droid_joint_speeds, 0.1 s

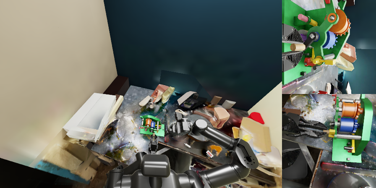R joints -155 -66 134 -126 164 31 -65, 343 -155 268, 16 30 -94, -9 -94 -32, 30. L joints -13 19 -60 -131 34 34 67, 412 -56 99, 95 -16 -26, -17 -99 0, 16. Camera -75 76 1192, 70 -1 -71, -2 -100 0

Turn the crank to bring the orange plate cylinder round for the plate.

[0.00, 0.00, 0.00, 0.00, 0.00, 0.00, 0.00, 0.70, 0.00, -0.01, 0.00, -0.02, 0.00, 0.02, 0.01, 1.00]
